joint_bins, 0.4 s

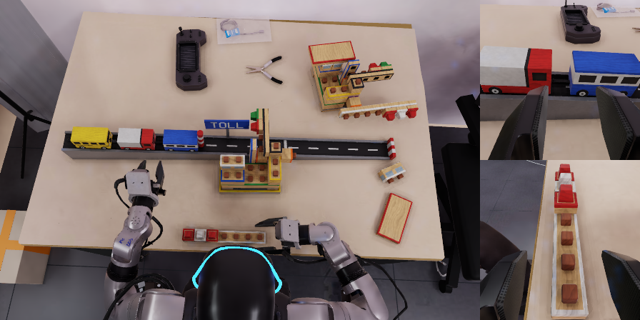R joints -12 -54 21 -17 32 3 63, 177 -48 65, -6 94 -34, 100 6 -1, 55. L joints -10 40 19 -36 -54 49 20, 332 233 144, 97 1 -26, 2 -100 0, 36. Camera 49 -6 985, 34 2 -94, 6 -100 0

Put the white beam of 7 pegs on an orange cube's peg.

125 136 137 129 119 131 121 174 128 128 128 128 128 128 128 112
